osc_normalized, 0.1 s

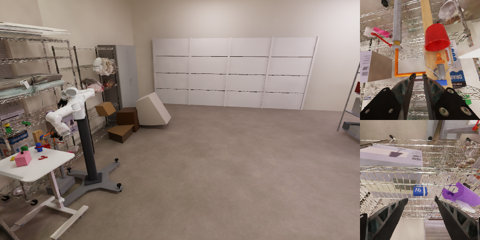R 304 -471 240, 47 -23 -85, 48 88 3, 65. L 324 85 37, 72 -55 -42, 63 77 8, 20. Camera -412 2536 1026, -32 -88 -35, -94 35 0

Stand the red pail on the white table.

[0.000, 0.000, 0.000, 0.000, 0.000, 0.000, -0.50, 0.020, 0.008, -0.012, -0.016, 0.004, 0.035, 0.56]
